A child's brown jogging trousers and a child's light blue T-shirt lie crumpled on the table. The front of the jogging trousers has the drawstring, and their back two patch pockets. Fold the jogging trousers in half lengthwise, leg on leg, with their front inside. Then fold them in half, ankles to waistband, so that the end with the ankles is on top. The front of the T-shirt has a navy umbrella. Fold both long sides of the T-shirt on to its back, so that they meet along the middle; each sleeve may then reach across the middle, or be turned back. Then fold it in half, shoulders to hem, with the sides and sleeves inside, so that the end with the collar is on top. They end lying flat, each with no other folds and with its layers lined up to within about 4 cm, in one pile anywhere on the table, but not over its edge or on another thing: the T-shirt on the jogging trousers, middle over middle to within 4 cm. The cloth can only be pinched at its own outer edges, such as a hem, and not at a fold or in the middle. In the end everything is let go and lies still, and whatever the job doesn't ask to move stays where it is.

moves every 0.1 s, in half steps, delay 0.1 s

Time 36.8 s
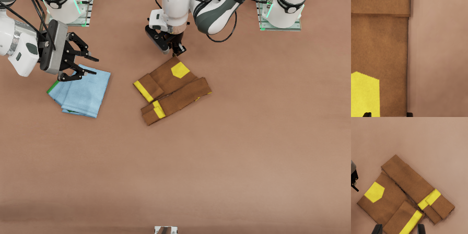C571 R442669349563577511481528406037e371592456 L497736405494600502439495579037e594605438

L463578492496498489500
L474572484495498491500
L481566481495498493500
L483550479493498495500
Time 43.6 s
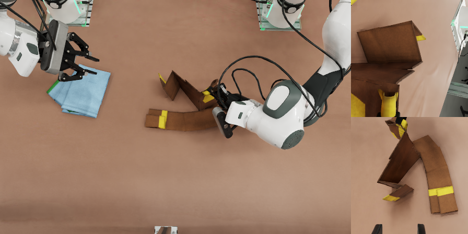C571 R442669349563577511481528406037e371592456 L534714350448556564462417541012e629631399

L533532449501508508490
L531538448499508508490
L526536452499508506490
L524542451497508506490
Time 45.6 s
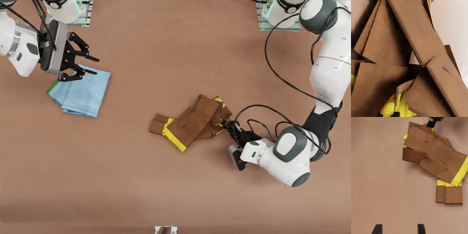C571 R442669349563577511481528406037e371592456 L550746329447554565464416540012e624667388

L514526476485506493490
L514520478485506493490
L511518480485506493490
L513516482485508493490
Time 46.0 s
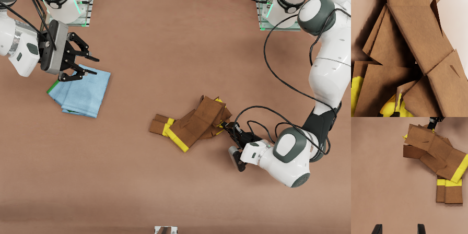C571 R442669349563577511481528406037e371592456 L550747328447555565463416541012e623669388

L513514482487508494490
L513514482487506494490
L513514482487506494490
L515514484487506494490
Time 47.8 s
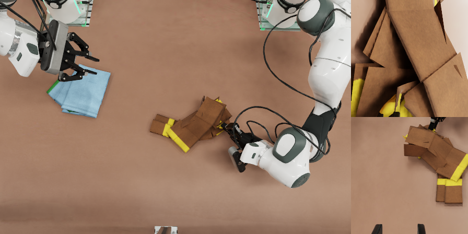C571 R442669349563577511481528406037e371592456 L549747327447557563463418543012e623667388

L489374516473498453490
L490356525475494441490
L491350531478490436490
L491350531478486434490
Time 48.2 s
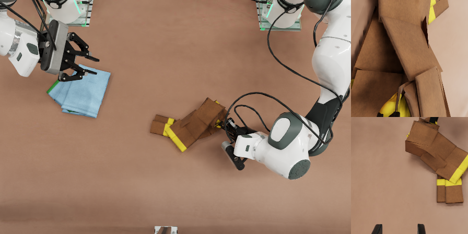C571 R442669349563577511481528406037e371592456 L545733325458572555447432550012e621650391

L488354524480484434490
L487364518487472445490
L486372514493460458490
L486378502495450467490
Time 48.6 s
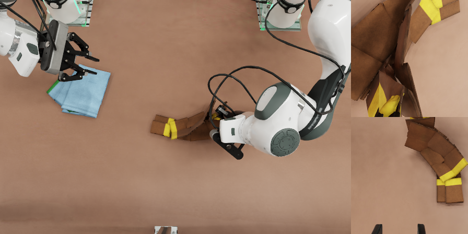C571 R442669349563577511481528406037e371592456 L541714327476586545423455546012e614634399

L486380496498446473490
L483376495500444476490
L472370498500444478490
L464366498499442480490
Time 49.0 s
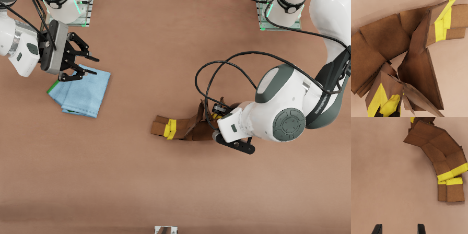C571 R442669349563577511481528406037e371592456 L540701324479591536407470522012e611629403

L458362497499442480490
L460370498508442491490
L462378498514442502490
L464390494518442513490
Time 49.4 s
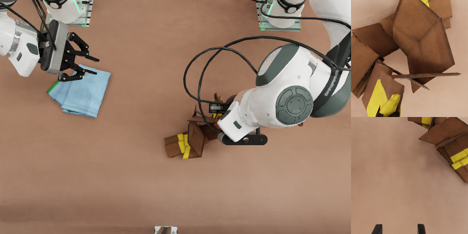C571 R442669349563577511481528406037e371592456 L536686322479593530402481492012e608627404

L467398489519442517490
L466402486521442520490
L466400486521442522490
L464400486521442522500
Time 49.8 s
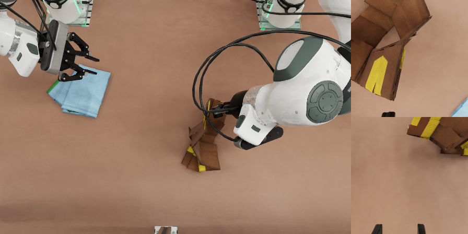C571 R442669349563577511481528406037e371592456 L533675319466589529410479461002e609628404

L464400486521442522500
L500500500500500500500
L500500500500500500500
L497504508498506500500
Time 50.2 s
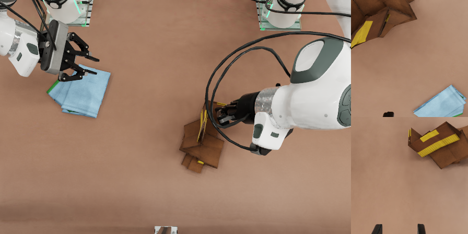C571 R442669349563577511481528406037e371592456 L532671314456586526422478442000e611628403

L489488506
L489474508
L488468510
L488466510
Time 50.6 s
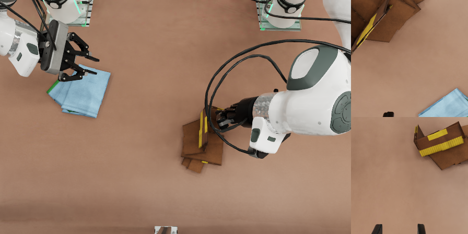C571 R442669349563577511481528406037e371592456 L532674314456586527421479442000e610629402

L488466510
L490468511
L492474511
L496484510
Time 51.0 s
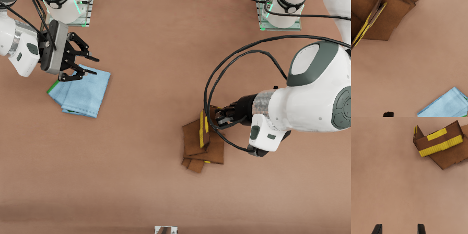C571 R442669349563577511481528406037e371592456 L531671314456586526421477443000e610628403

L499494506
L501504504
L501508504
L501508504
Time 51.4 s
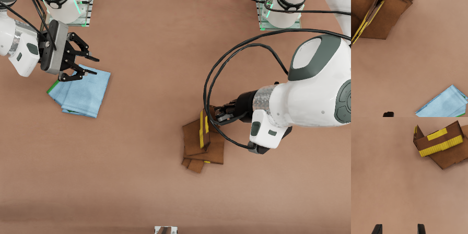C571 R442669349563577511481528406037e371592456 L531669314456586525421476443000e610627404

L501506504
L501502504
hold
hold
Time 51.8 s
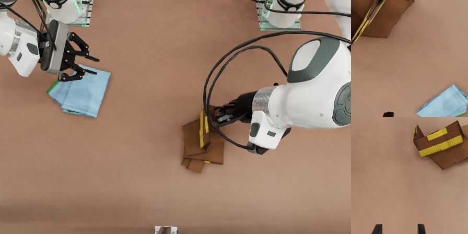C571 R442669349563577511481528406037e371592456 L531670315456586526421477443000e610627404

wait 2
R505496483492498497500 L497520518497496493500
R511492467485496495500 L492544535494490485500
R516490454477492492500 L487566553491486478500
R516490462481492493500 L494552550493488479500
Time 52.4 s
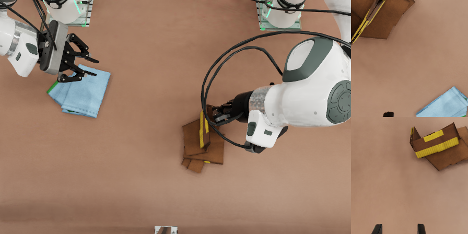C571 R443669347563577508481525405037e371592456 L529674316456587525422478442000e610624406

R519490457479490493500 L497556556492486476500
R522490449475490492500 L501560555488484472500
R526488439471488489500 L499572555485482469500
R522492451479490491500 L501556543486486473500
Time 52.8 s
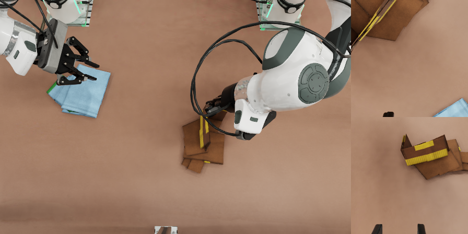C571 R444667342565576501484514402037e371592456 L526682324462590521424483437000e611615414

R523496447479488493500 L499558544486486473500
R524496439477488492500 L499558542484486471500
R530494430473488492500 L497568546483484469500
R526498439481490493500 L496550536486488475500
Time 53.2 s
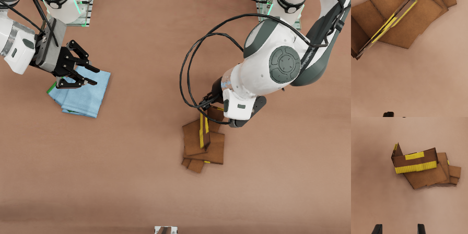C571 R445665338567574495488504401037e372592455 L525692332471594516427489432000e609609421

R521502455488492496500 L492550539486488475500
R518504466492494497500 L494552538484488473500
R517504472494494497500 L491560541482486471500
R516504476496496497500 L489542531483490477500
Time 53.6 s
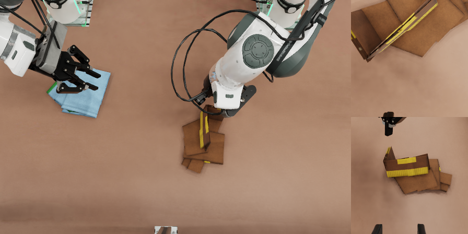C571 R446665334568573492490498401037e373593453 L524701339480597511431494428000e607607425

R516504478496496497500 L487546530483490477500
R512504478 L489552529482488475500
R509506483 L489562531480486471500
R504504488 L485574528483488477500
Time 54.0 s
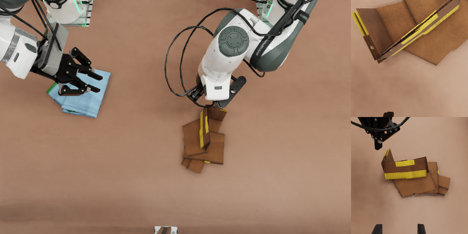C571 R448665332568572492491497400037e373593452 L523710346490599507436499423000e604606428

L482582521484494483500
R498496502 L485566506487498490500
R497494506 L489574492489500492500
R497496508 L489580482491500494500
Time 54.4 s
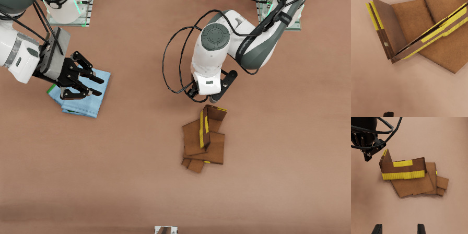C571 R449666330569572492492497400037e374594450 L523721352498600504439501420000e601607429

R497496508 L485564479490502496500
R497498508 L487572478490502496500
R497498508 L490578476490504496500
R497498508 L487560478490504496500
